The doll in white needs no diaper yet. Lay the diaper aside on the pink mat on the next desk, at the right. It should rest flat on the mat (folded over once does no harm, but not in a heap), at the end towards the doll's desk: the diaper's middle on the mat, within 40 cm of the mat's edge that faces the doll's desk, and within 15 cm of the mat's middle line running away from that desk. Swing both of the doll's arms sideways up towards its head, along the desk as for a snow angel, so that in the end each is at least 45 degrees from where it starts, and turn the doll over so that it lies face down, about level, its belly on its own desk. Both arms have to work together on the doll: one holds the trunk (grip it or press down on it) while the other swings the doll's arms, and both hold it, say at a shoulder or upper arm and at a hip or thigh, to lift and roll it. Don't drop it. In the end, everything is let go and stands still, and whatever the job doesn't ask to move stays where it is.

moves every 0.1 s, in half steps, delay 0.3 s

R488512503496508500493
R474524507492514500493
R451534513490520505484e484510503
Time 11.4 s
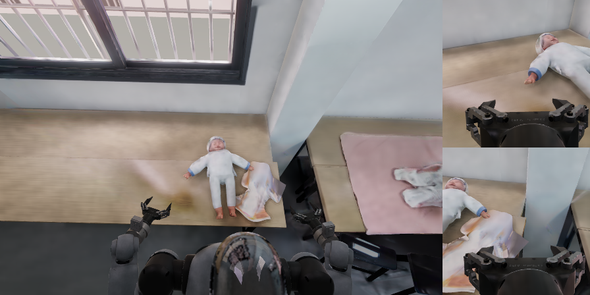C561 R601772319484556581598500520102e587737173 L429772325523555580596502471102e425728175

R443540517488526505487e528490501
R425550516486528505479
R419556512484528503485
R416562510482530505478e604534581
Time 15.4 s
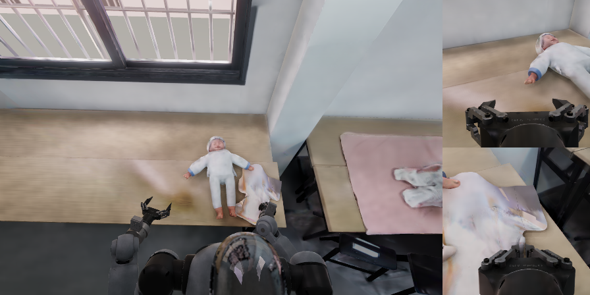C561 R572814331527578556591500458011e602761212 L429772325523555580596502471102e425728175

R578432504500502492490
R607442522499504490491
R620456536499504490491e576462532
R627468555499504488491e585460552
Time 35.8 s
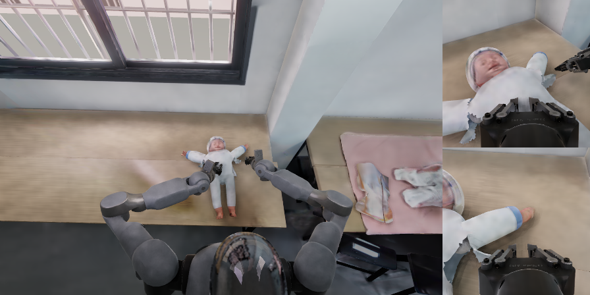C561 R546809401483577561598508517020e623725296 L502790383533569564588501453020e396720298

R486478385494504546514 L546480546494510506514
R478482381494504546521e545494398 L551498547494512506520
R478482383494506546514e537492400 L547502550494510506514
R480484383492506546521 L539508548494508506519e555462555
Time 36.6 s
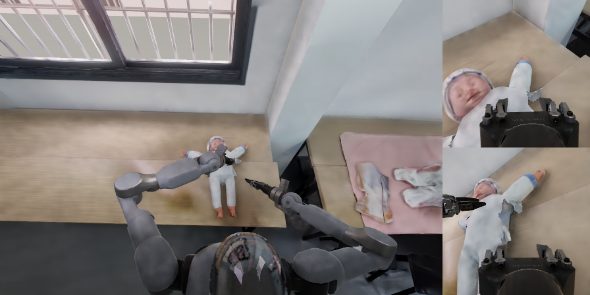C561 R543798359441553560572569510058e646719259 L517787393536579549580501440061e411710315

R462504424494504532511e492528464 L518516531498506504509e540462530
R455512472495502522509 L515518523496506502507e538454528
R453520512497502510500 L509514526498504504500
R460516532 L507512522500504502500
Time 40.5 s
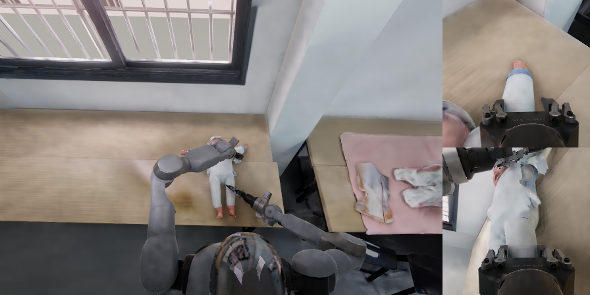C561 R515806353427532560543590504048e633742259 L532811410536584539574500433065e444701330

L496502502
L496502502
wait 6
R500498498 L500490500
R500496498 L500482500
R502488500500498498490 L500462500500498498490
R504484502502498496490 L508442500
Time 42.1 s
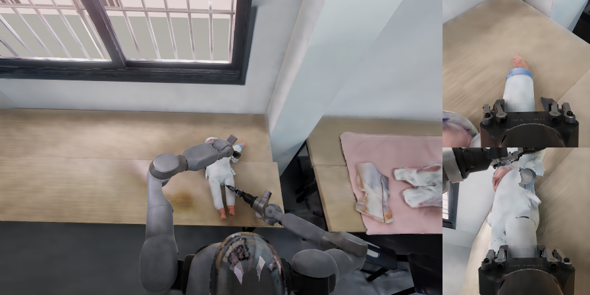C561 R514803352427533559544590504047e634740259 L528806411534585540575501434064e440697330

R509454512504496492490 L510422493499500490460
R509446510503494490490 L508418494499498488460
R511428515507494488490 L504400500503494484490
R511420515509492485490e518472499 L502386500505494482490
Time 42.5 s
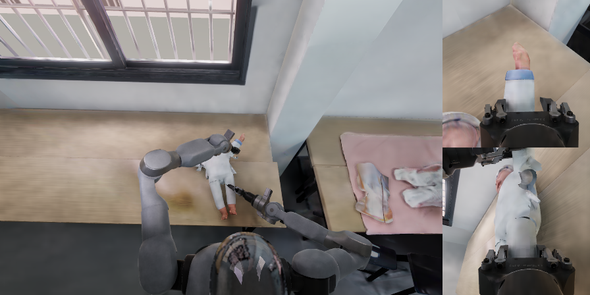C561 R515798352427537558549587505047e636737260 L525793410536584540577497436060e434688329

R513414517511490483490e518470499 L498378500505492480490e445446475
R513412517511488481490 L498374500507492478490e444448471
R513420519513488479490 L494382500509492478490
R511430517515486479490 L490392501509490478490
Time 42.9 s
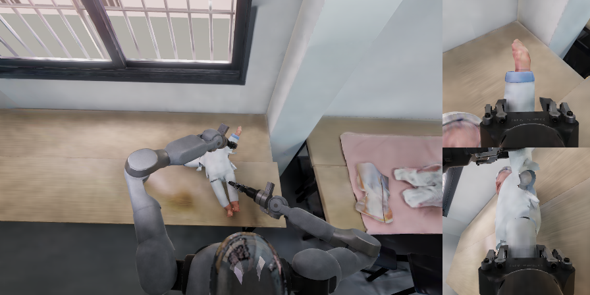C561 R516786354428543555557581512047e640731261 L520777411541581543580491441059e424681326

R513444517517486477490 L488400499509490478490
R515450519519486475490 L486402499511490475490
R515458521525484473490 L482406493513490475490
R515462523529482472490e503486514 L478404491515488475490
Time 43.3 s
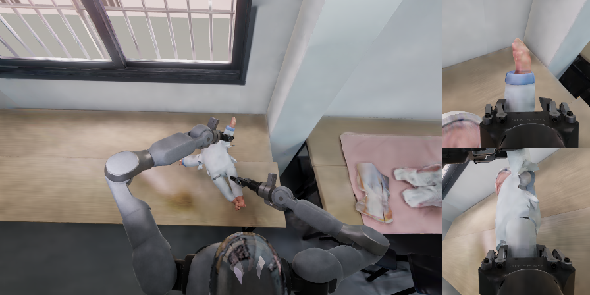C561 R518772356430550551567570525047e642725264 L514758412546573550584483448059e412675319

R515468523531484472490e501488512 L475408485515490477490
R513472523531484472490 L473412481515492477490
R511480521531484472490 L473420477513494479490
R511486521533486472490 L475430475513496479490
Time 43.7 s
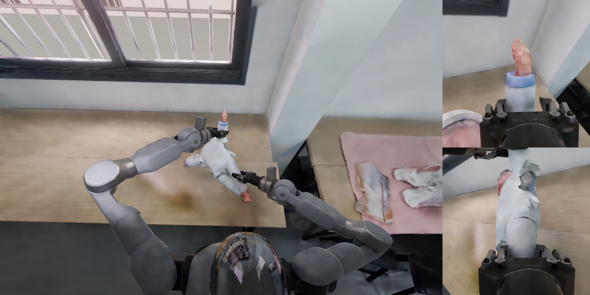C561 R519764359434554552575549545047e643721268 L505743411551562560585474455059e399674309

R509494520531486474490 L477438473511498481490e455522444
R507496520531486474490 L477444473509500484490e459524446
R509500520531488474490e503478516 L481450473507502486490
R511502519533490476490e503478514 L482454471505504488490
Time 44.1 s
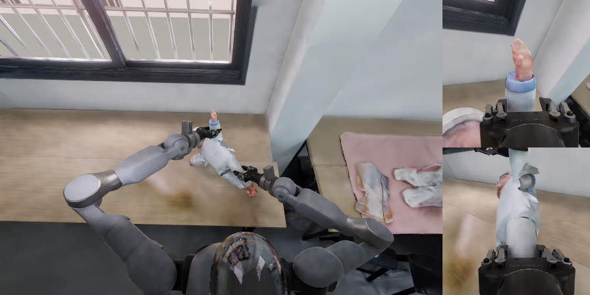C561 R521760362438554557576520562047e643719270 L495734407554552567584467458058e388676297

R513502521535490476490 L484458469503506490490
R513502523535490476490 L486458467504508492490
R513500523535492476490 L486460467506510494490
R513500523533492478490 L486464467506510494490
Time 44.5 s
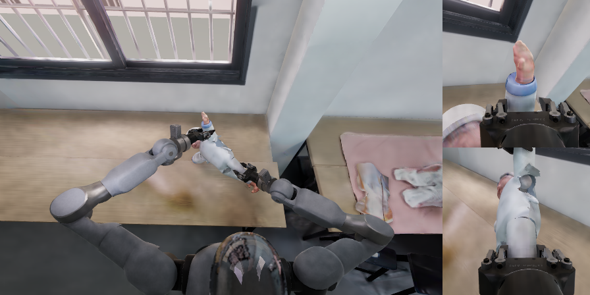C561 R520760364441550563570491571047e643716273 L487729402557547568582462458057e381680287

R511504523533492478490 L484474467506508494490
R511508525535492476490 L484482465508508494490
R513518527537492476490 L484498463508508494490
R515524527537492476490 L486510461508506494490
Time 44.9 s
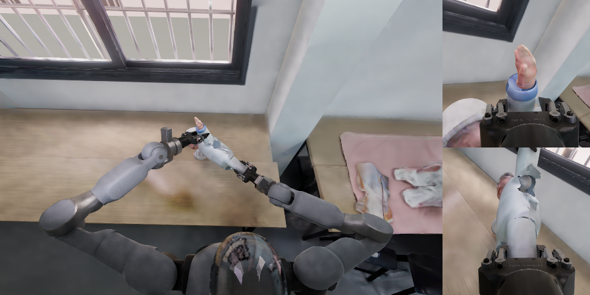C561 R520760366443543570559462571047e643715274 L481727395561545565579460454056e376681277

R515532527535492476490 L490522460508506494490
R515534527535492478490 L492526458508506496490
R515536525533494480490 L494530458512506495490
R515538521531496482490 L498532460514506495490
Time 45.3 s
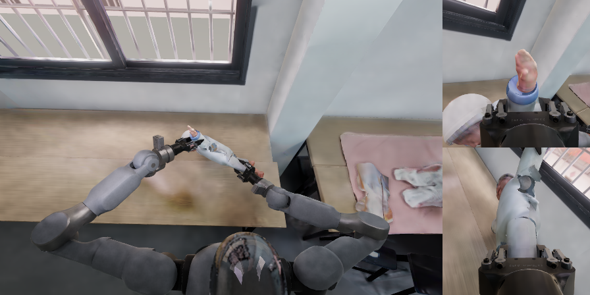C561 R520763369443533575545435562047e642716276 L475731388564542565577461449055e373684268

R515540517529498484490 L500538460516506493490
R515542515527500485490e484532501 L500542462518506491490
R513548515525500485490e482536499 L498552462518506491490
R515552517525500485490 L498558462518506491490
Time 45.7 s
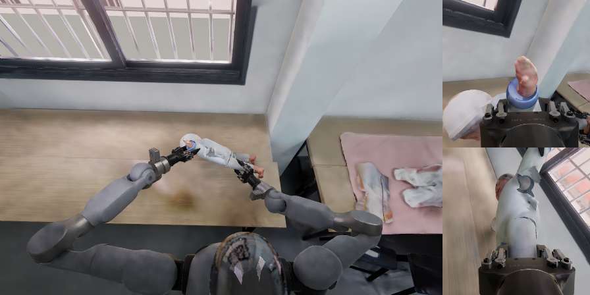C561 R519770371441522578531417547047e640719278 L470741381566536567575465445055e371686260

R515556517525500485490 L500566462518506491490
R515558517523500485490 L500574464518504493490
R515558515521500487490 L500576468518502493490e508532540
R515556515521498487490 L500576470518502493490e512544541
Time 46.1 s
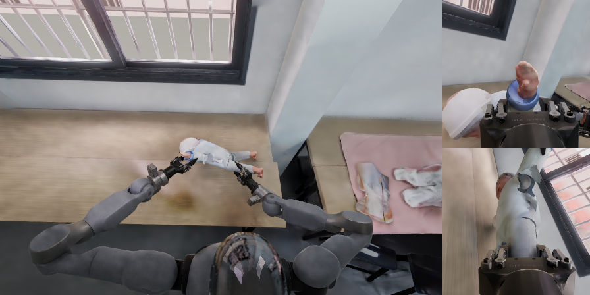C561 R519780371441513579521407531047e636726279 L467753374568524569573469439055e371688259

R515550515519498489490 L501570476516502493490
R515546517517500489490e476534499 L503566480516502493490
R513540515516500491490e478532495 L503556484514502493490
R515536515512500493490 L505550484512502495490e509582474
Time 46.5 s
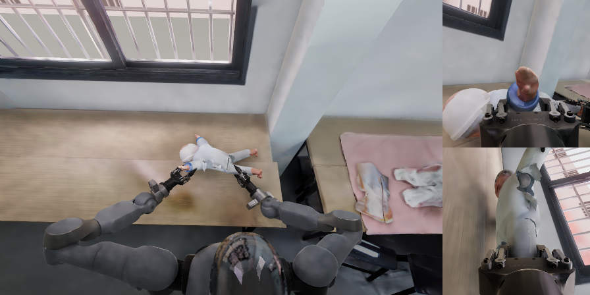C561 R519791371439507579512402518047e631732281 L465770368569512571572474435054e373694266

R513518515510502495490 L506528492510500495490
R511510513508502496490 L502522496504498496490
R506504508506502498514 L500520492504500502490
R506498506504500500506 L499524488506500506490
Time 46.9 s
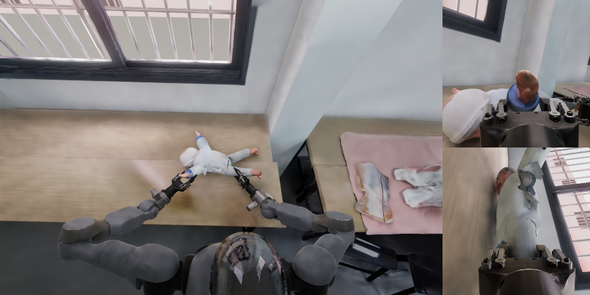C561 R520800372438504578506401509047e627737281 L465781365570504571570479432054e375706268

R504500504498500498513 L497532480509502510490
R504504502494500494507 L497538478511502511490
R504502500492502492510 L497536480511502511490
R504502498492502492506 L499528484509500510490
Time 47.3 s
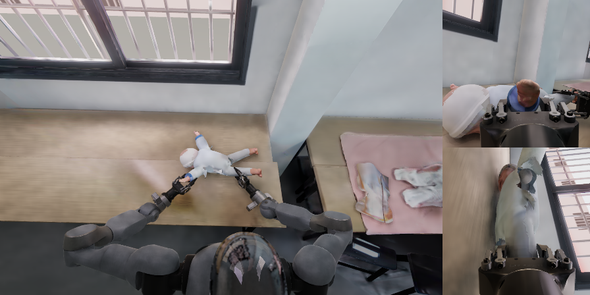C561 R520802373438504578504400508055e626738281 L465786362571503571570485430054e376713263

R504504496492500494500 L499520490508500506490
R506506498492500494500 L502516492506500504490e509530472
R508502502 L504508496
R508498504 L504500500
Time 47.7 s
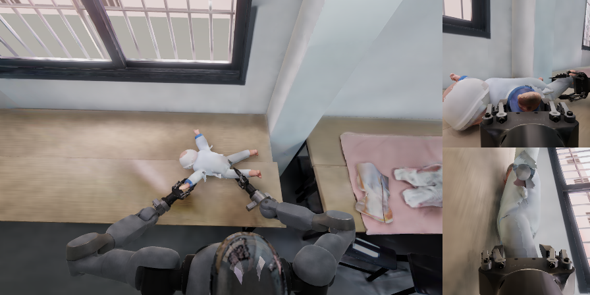C561 R520804372439513578498401515065e627736282 L464793357572504569570497428054e377719256

R508498504 L506496502
R508498504 L506496502
R506498504 L506496502
R504500504 L506496502
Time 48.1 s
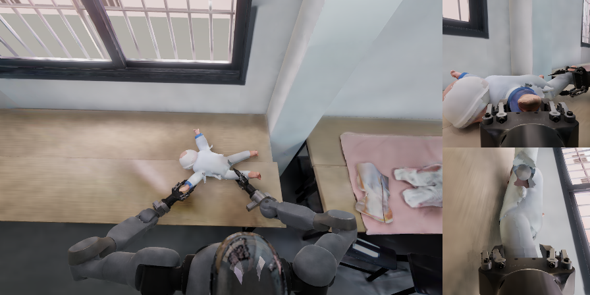C561 R520804371439516577497402518065e628734282 L463795356572504569570500428053e378722253

R504500504 L506496502
L504496500
L504498500
L504498498
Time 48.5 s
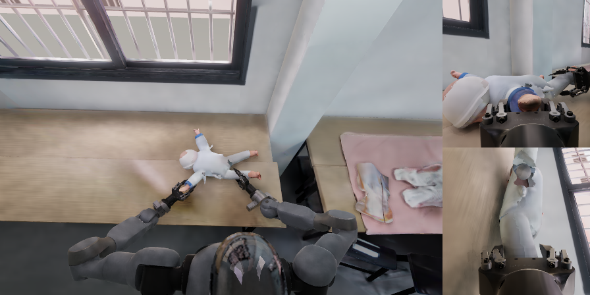C561 R520804371439516578496402518065e629734282 L463795357572504570570500428053e378723253

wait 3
R507500490 L502498500500500500517
R515500479 L502498500500500500517
R526500459 L502498500500500500533
R529502442 L498500500500500500523e505514480
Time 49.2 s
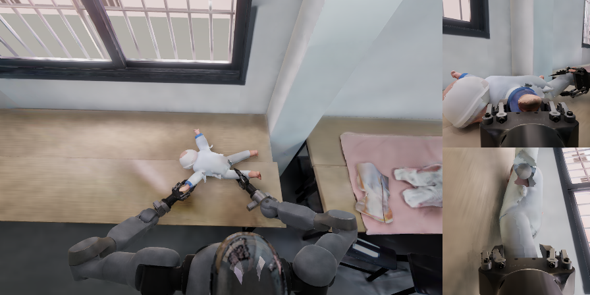C561 R521804372439516578496402518065e629734281 L464795357571504570570499429054e378723253

R528496426 L487498491500500500514e502508470
R522488421 L475496483
R516480417 L462494470
R512478417 L456494462
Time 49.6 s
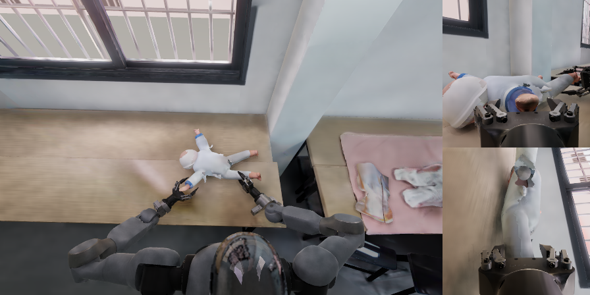C561 R527803364440516578496402517065e634731277 L464795356572504569570499428086e378723251

R506480422e527484449 L447496453
R504482430e523488451 L441492449
R505484444 L439494449e512502413
R504484452 L441494453e514504421
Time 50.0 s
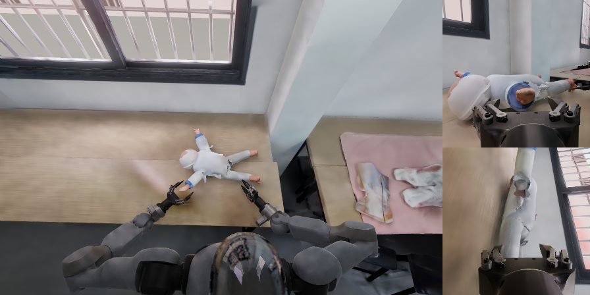C561 R531799350439516578496401517065e640726269 L457794349572504569569499428087e377722243

R500492470 L444496461
R499502484 L448498465
R498502494 L458496470e515504451
R496502494 L462498472e518508453
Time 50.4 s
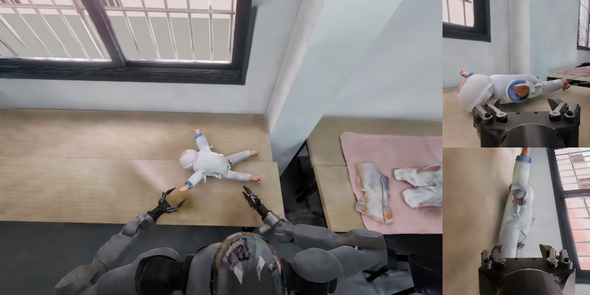C561 R532795340439516578497402517065e644724262 L447793338572503569569499428087e379722228

R496502494 L475500485
R498502494 L486502497
L492500500
L492500500
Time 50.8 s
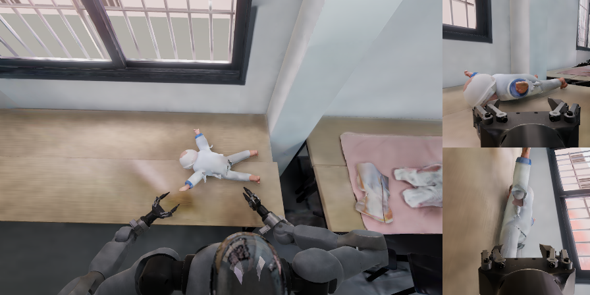C561 R532795339439516578497402517065e644723262 L440792332572503569569499428087e381722220

L492500500
L496502498
hold
hold
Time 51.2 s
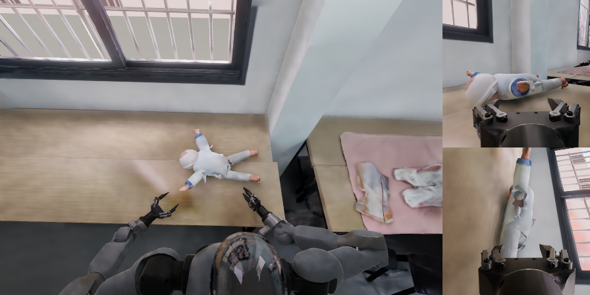C561 R532795339439516578497402518065e644723261 L439792333572503570570499428087e382722219

hold
hold
hold
hold
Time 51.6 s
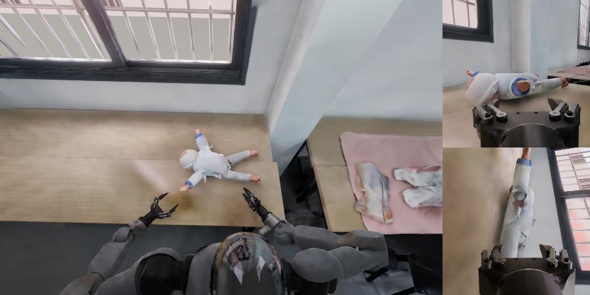C561 R532795339439516578497402518065e644723261 L439792332572504570570499428087e382722219

hold
hold
hold
hold
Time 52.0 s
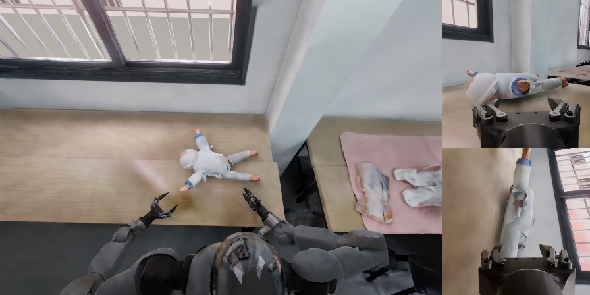C561 R532795339439516578497402518065e644723261 L439792332572504570570499428087e382722219

hold
hold
hold
hold
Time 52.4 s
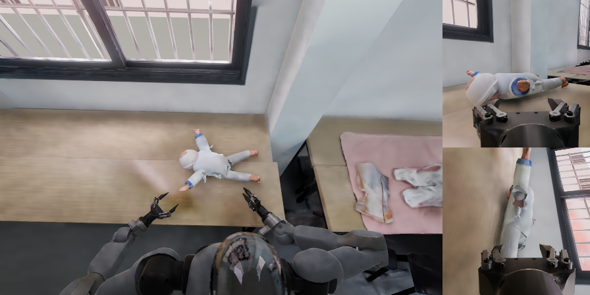C561 R532795339439516578497402518065e644723261 L439792332572504570570499428087e382722219

done
